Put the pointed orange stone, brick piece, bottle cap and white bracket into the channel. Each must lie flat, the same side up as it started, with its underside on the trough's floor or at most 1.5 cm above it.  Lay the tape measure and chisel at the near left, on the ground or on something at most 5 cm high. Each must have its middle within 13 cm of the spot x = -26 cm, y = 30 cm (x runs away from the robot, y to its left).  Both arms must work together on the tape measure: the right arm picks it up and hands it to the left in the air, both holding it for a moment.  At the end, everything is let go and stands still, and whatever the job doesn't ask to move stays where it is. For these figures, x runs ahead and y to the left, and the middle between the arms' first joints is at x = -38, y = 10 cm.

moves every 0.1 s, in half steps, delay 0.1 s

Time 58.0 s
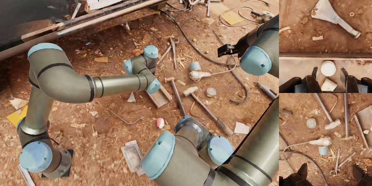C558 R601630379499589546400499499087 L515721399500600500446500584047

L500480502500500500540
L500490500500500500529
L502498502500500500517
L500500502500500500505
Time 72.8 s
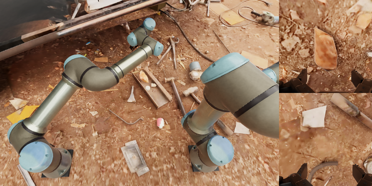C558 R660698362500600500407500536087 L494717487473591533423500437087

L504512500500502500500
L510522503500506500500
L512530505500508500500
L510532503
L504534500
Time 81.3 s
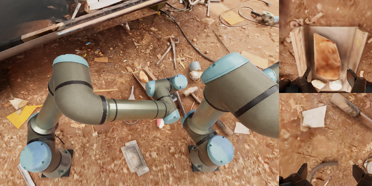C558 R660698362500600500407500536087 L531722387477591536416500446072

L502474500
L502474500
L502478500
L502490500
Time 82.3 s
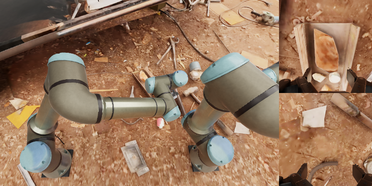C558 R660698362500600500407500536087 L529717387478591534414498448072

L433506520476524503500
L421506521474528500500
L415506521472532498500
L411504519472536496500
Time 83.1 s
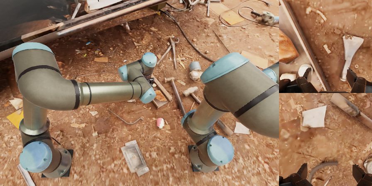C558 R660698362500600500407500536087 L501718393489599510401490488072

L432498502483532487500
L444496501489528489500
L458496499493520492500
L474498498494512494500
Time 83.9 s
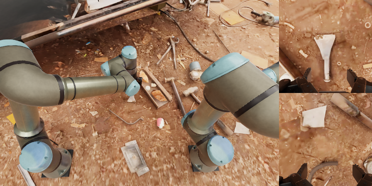C558 R660698362500600500407500536087 L487718393500600500401500512072

hold
L500514498500500500469
L502524498500500500469
L504534496500500500470
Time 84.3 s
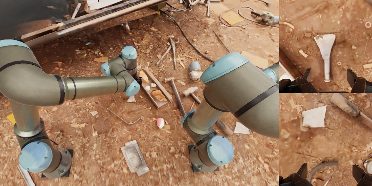C558 R660698362500600500407500536087 L487719393500600500401500512065

L504528496500500500484
L500530496
L498530498
L498536500
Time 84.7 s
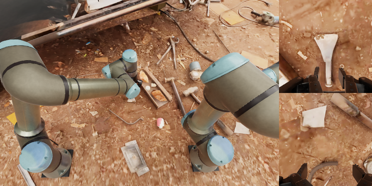C558 R660698362500600500407500536087 L488724393500600500401500512041

L500534500
L498526500
L498520498
L498516498
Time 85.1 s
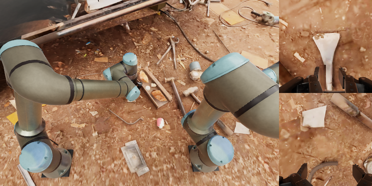C558 R660698362500600500407500536087 L488729393500600500401500512041

L498514498
L498510500
L500506500500498500460
L500504500500498500460
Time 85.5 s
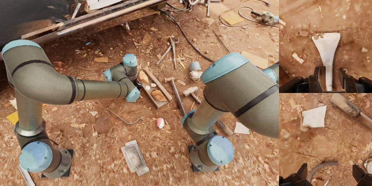C558 R660698362500600500407500536087 L488731393500600500401500512041

L498500500500500500460
L498500498500500502473
L498500498500500502483
L498500498500500500483
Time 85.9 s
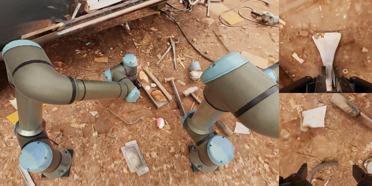C558 R660698362500600500407500536087 L488731393500600500401500512017

L500492500500500500483
L500484500
L500472500
L500466500
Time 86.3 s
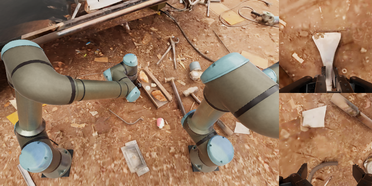C558 R660698362500600500407500536087 L488730393499600500401500512017

L500464500
L500464500
L502464500
L502464500
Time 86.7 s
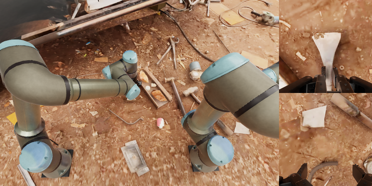C558 R660698362500600500407500536087 L488724393500600500401500512017

L502466500
L500464500
L500476500
L500488500
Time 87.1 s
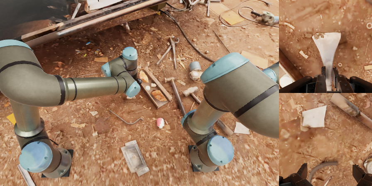C558 R660698362500600500407500536087 L488718393500600500401500512017

hold
hold
L497494490500504500490
L484482461500514500490
L463468420500528500490
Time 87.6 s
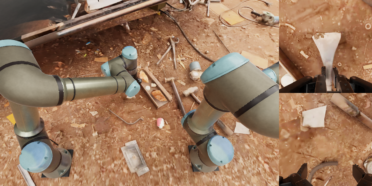C558 R660698362500600500407500536087 L487717392500600500401500513017

L439458380500540500490
L417458353500550500490
L396468335500558500490
L378484332500562500490
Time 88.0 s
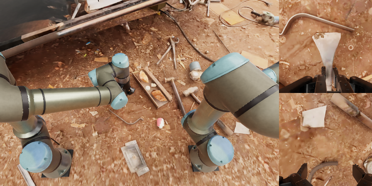C558 R660698362500600500407500536087 L476710370499600500408500538017

L366504341500562500490
L363522357500560498490
L369538378500556500490
L386544403500548500490
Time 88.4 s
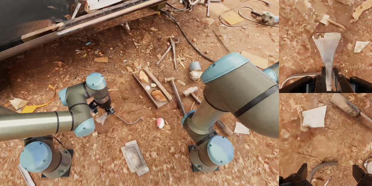C558 R660698362500600500407500536087 L451711341500600500429500570017

L412542430500538500490
L442530458500524500490
L477514483500510500490
L494504496
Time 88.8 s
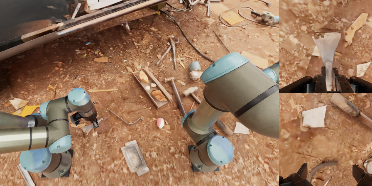C558 R660698362500600500407500536087 L436718329500600500446500584017

hold
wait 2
L500512500
L500524500
L498532500
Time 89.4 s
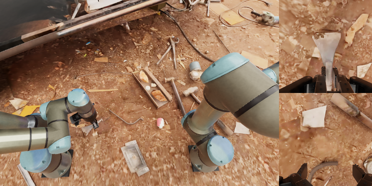C558 R660698362500600500407500536087 L436719329500600500446500584017

L498532500
L500532500
L500534500
L500534500
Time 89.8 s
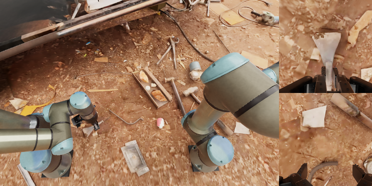C558 R660698362500600500407500536087 L436725329500600500446500584017

L498522500
L500516500
L500512500
L500514500
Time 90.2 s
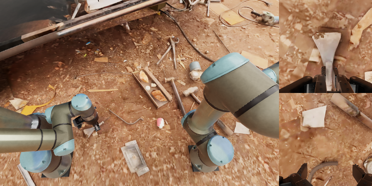C558 R660698362500600500407500536087 L436729329500600500446500584017

L500508500
L500504500500500500514
L500500500500500500513
L500496500500500500513
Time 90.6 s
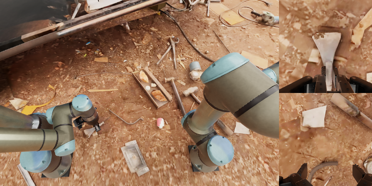C558 R660698362500600500407500536087 L436730329500600500446500584019

L500490500498500500508
L500480500
L500470500
L502466500
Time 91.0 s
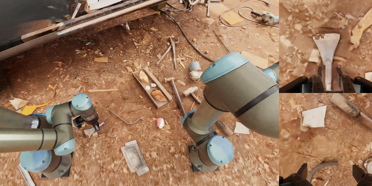C558 R660698362500600500407500536087 L436728329500600500446500584030

L502466500
L502466500
L502468500
L502470500500500500540
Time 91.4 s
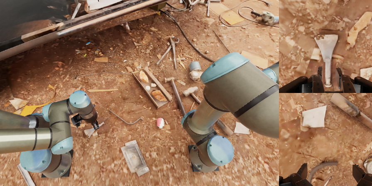C558 R660698362500600500407500536087 L436722329500600500446500584030

L500472500500500500540
L500480500500500500540
L502490500500500500540
L502498500500500500534
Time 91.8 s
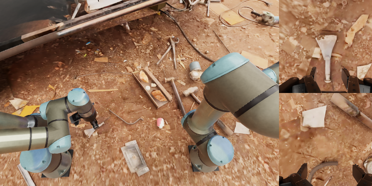C558 R660698362500600500407500536087 L436718329500600500446500584059

L502498500500500500522
L500500500500502500510
hold
hold
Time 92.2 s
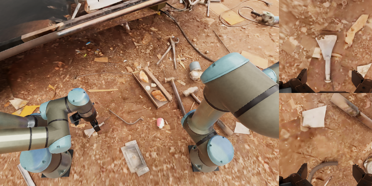C558 R660698362500600500407500536087 L436718329500600500446500584088

hold
hold
R496502506500494500500
R485510523500480500500
R467522544500460500500
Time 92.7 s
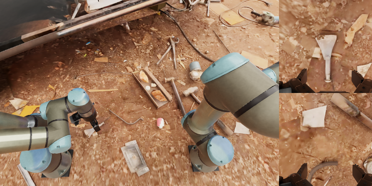C558 R659698363500600500406500534087 L436718329500600500447500585088

R448534565500440500500
R429542576500426500500
R415548583500416500500
R405550582500412500500
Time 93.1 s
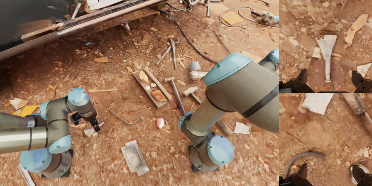C558 R649704374500600500400500496087 L436718329500600500447500585088

R401550576500412500500
R402548566500418500500
R410542555500428500500
R427534540500444500500
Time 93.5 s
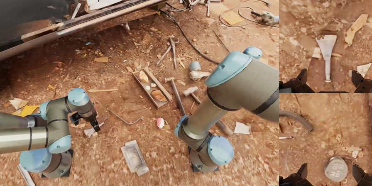C558 R632713388500600500416500445087 L436718329500600500447500585088

R452522523500464500500
R479510509500484500500
R494502504
hold
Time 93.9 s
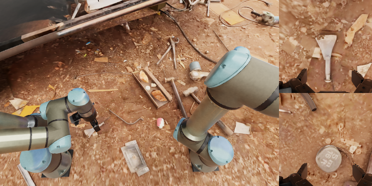C558 R624716392500600500430500429087 L436718329500600500447500585088

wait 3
R502512498
R502524496
R504534494
R502530496
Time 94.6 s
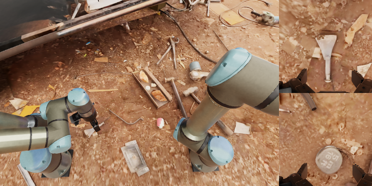C558 R625719392500600500430500429087 L436718329500600500447500585088

R502530496
R500530498
R500534498
R500534500
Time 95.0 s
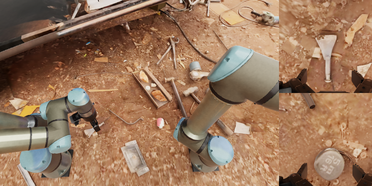C558 R625724391500600500430500429087 L436718329500600500447500585088

R500530498
R500522498
R500518498
R500512500
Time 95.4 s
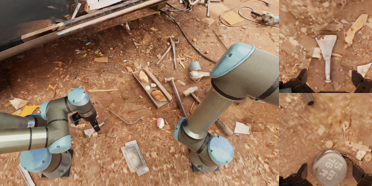C558 R625729391500600500430500429087 L436718329500600500447500585088

R500510498
R500504498500500500460
R500502498500500500460
R500500500500500500460
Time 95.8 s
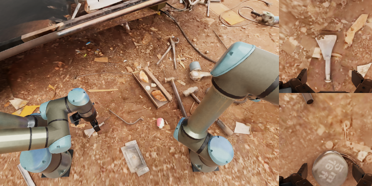C558 R625731391500600500430500429078 L436718329500600500447500585088

R500500500500500500460
R500498500500500500460
R500498500500500500460
R500490500500500500460
